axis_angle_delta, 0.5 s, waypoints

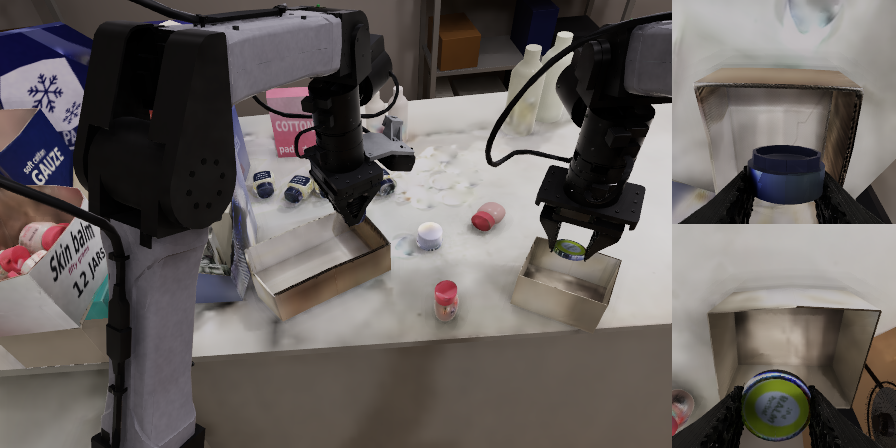R 347 -181 101, 0 -1 -100, -36 -93 1, 38. L 383 107 107, 0 -1 -100, -79 -62 1, 35. Camera -89 0 549, 70 19 -69, 17 -98 -9

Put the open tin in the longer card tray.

right position: -0.8 -1.2 -3.5; rotation: 0.73 0.61 0.30 0.5; gripper: 2.7
left position: -0.5 -0.1 -3.5; rotation: 0.91 0.42 0.01 0.1; gripper: 2.4
